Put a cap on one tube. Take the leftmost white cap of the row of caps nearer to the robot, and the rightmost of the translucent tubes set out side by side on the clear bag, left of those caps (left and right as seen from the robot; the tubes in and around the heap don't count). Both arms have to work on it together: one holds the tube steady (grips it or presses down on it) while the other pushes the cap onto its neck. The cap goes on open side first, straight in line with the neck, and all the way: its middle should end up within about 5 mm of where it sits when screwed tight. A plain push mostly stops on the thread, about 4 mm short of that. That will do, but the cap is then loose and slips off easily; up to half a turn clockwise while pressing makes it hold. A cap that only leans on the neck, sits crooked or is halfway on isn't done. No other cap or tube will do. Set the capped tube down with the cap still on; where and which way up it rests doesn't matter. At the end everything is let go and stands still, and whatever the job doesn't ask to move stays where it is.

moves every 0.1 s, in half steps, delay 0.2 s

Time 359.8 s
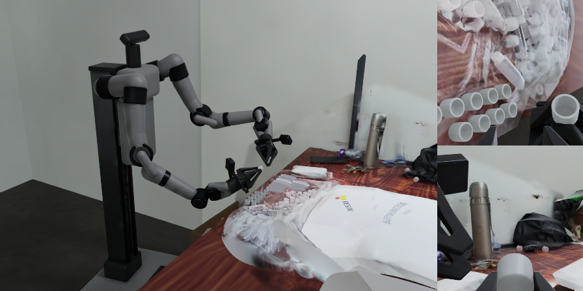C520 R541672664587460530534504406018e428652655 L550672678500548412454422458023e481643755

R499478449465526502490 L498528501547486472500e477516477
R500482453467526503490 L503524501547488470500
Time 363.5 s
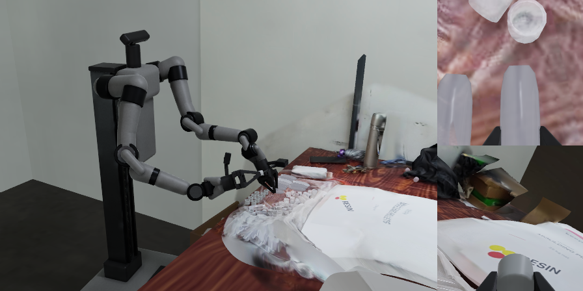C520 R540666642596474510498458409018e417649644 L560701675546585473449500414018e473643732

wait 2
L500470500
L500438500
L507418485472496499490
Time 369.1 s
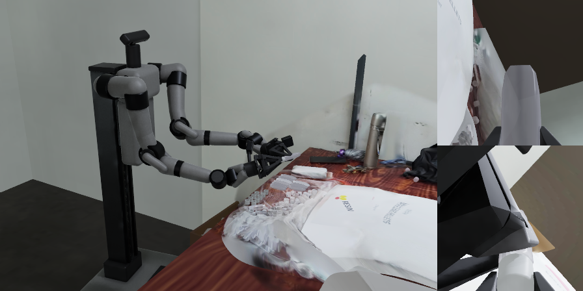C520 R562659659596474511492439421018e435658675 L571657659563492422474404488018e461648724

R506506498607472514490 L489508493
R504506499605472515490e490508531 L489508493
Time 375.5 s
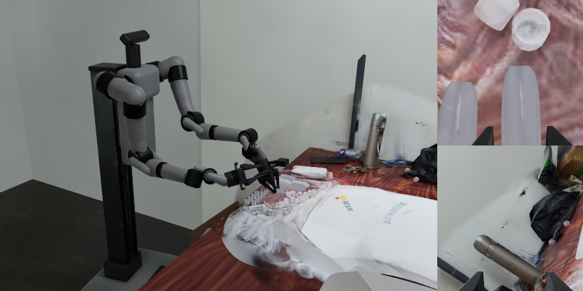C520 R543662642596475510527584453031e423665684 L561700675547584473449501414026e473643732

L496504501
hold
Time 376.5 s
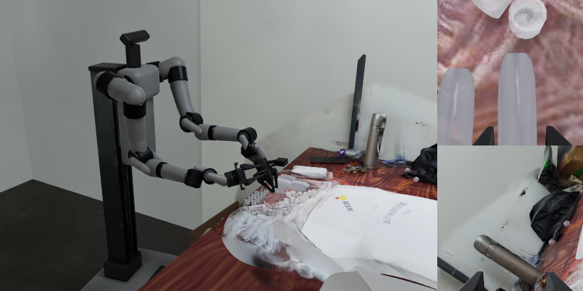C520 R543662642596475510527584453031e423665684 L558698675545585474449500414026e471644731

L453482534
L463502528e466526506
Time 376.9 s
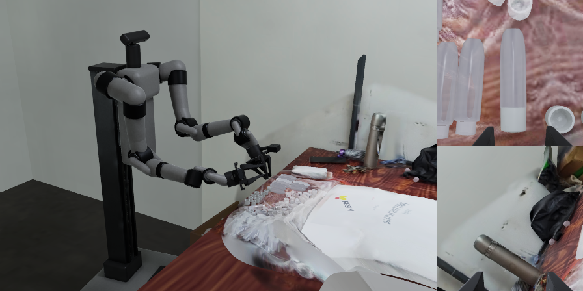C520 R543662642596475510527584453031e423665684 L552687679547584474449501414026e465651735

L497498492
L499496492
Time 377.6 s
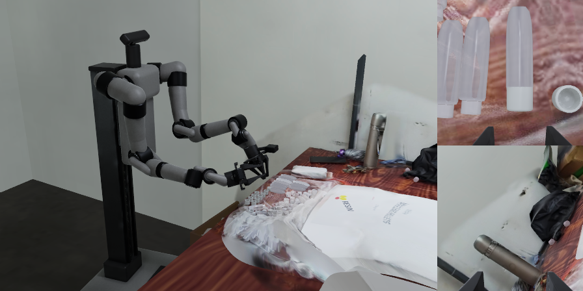C520 R543662642596475510527584453031e423665684 L550688681546585474450501414026e463652735

hold
hold
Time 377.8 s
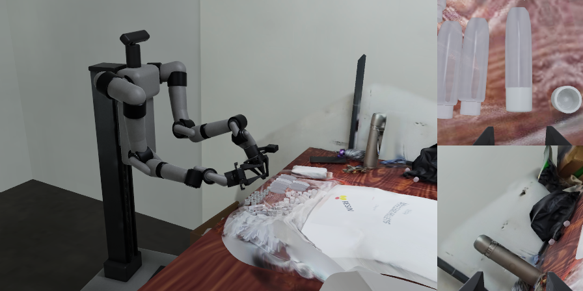C520 R543662642596475510527584453031e423665684 L550688681546585474450501414026e463652735

hold
hold
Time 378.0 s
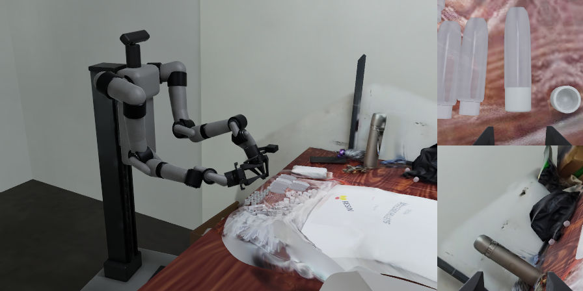C520 R543662642596475510527584453031e423665684 L550688681546585474449501414026e463652735

hold
hold
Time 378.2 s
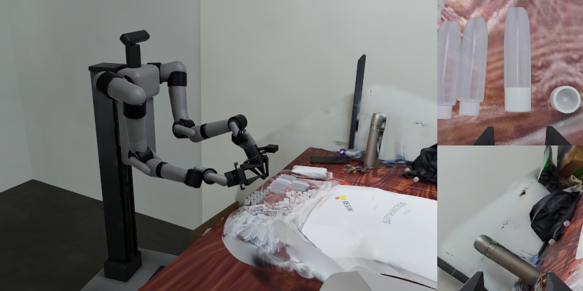C520 R543662642596475510527584453031e423665684 L550688681546585474449501414026e463652735

hold
hold
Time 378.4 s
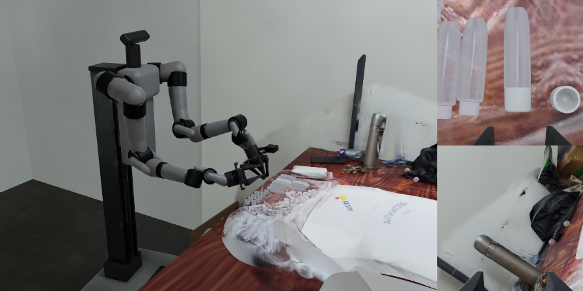C520 R543662642596475510527584453031e423665684 L550688681546585474449501414026e463652735

hold
hold
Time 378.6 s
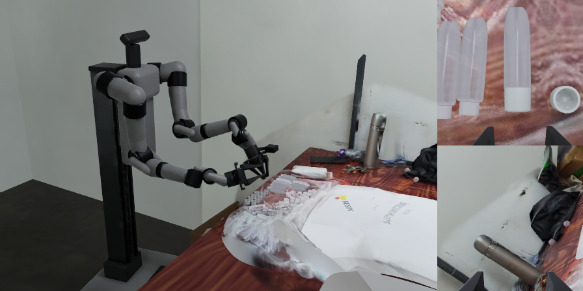C520 R543662642596475510527584453031e423665684 L550688681546585474449501414026e463652735

hold
hold
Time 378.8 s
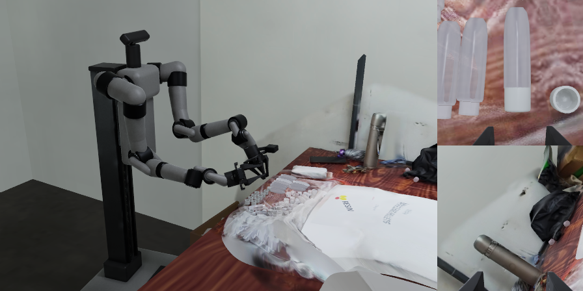C520 R543662642596475510527584453031e423665684 L550688681546585474449501414026e463652735

done
